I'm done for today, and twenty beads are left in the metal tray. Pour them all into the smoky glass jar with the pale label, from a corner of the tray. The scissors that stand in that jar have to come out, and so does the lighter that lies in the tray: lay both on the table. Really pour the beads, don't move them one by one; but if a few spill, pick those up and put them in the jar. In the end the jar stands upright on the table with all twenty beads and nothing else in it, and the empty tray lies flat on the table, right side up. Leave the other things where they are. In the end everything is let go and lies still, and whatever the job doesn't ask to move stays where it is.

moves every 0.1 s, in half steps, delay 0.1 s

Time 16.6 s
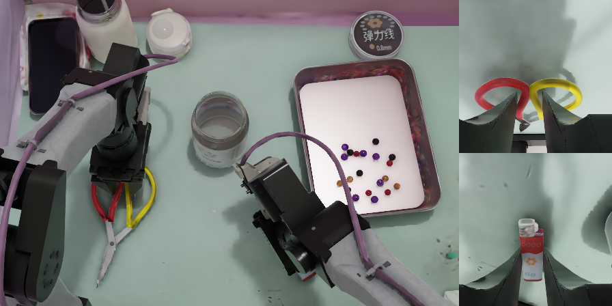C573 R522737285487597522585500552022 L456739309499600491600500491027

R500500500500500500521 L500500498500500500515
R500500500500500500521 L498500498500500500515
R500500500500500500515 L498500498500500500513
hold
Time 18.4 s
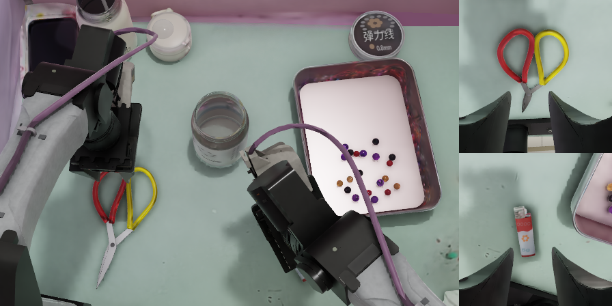C573 R521719292488588545590490543041 L455718312506599510600495492040

R505482574530514498500 L505418542535500490500
R519496569526516492500 L503410542539500487500
R521504577525516490500 L503408542541498487500
R522508565521514489500 L503414540537498487500
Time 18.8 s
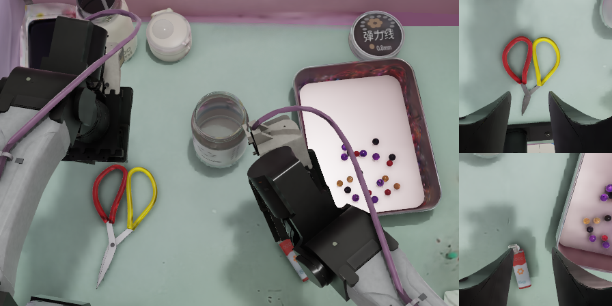C573 R520717304489579561594487533041 L455709316510597523599492493040

R526510562521514487500 L505406544541500487500
R525510573525514488500 L505402548543500487500
R524510563519512487500 L505410544541500487500
R528514558517514485500 L505400544543500487500
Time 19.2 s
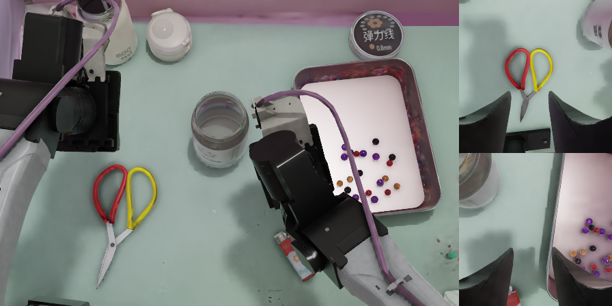C573 R521717316495569573596482523041 L454699320514591540599488492040

R524512561519514487500 L503400542543500487500
R524512555517512487500 L505406540541500487500
R524514534509510487500 L504410536537500489500
R523514520505506488500 L506420530533502490500
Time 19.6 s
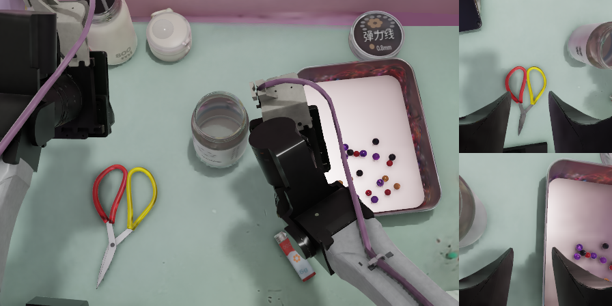C573 R522717326500559581597479515041 L454690325518583553598484491040

R519512515503506490500 L504424530532502492500
R517512513501504490500 L504428524528502492500
R517512511499504490500 L503432522526500494500
R515512509499504490500 L503438520524500494500
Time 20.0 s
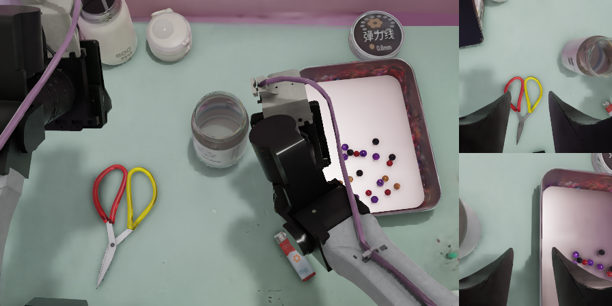C573 R522717328503556583597478512041 L454685327521577560598481490040

R514510505497502492500 L503440518524500494500
R512510503497502492500 L503440518524500494500
R512510501497500492500 L503438518524500494500
R512510501497500492500 L503440518522500495500
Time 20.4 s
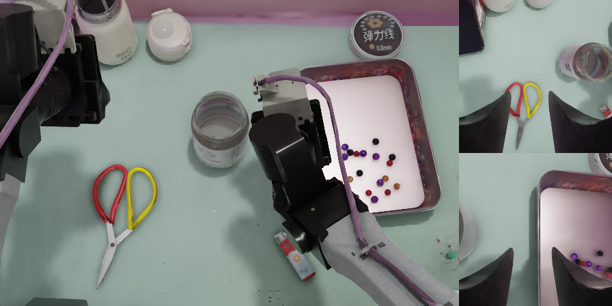C573 R523717328504556583597477511041 L454682329522574564598481489040

R510510501497500492500 L503444516520500495500
R508508501498502494500 L505450514518500497500
R506504502 L505454512516500497500
R504500502 L505454512516500497500
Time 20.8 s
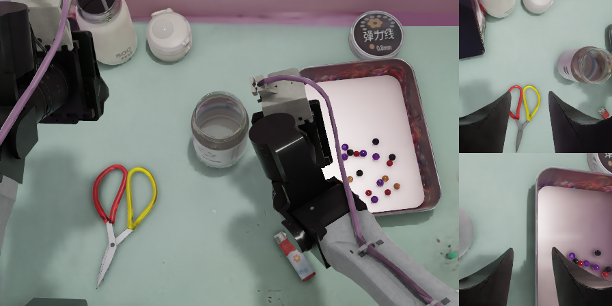C573 R524718328505557582596474511041 L454681329522573565597480489040

L505454512516500497500
L505454512516500497500
L505462508514500497500
L504478502508500497500
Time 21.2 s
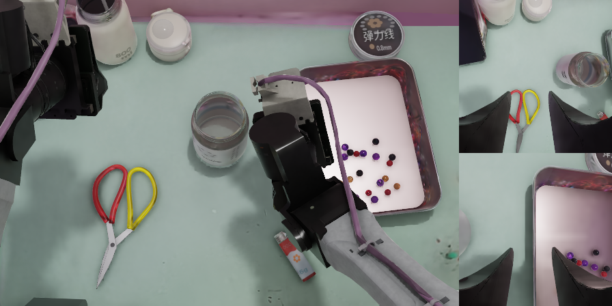C573 R524718328506557582596474511041 L454676331523569569597480488040

L502492500
hold
hold
hold
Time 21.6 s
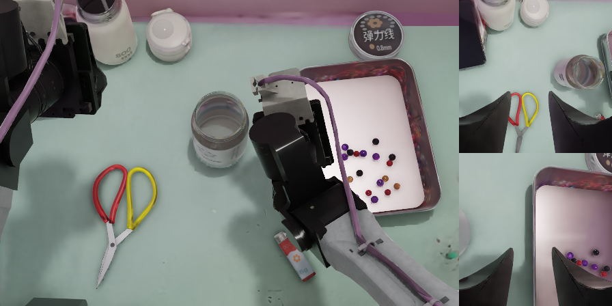C573 R524719329506557582596474511041 L454675331523567570597480488040

hold
R500504500
R502508500
R506522500
R510536499
R516550493
R513552489494498498500
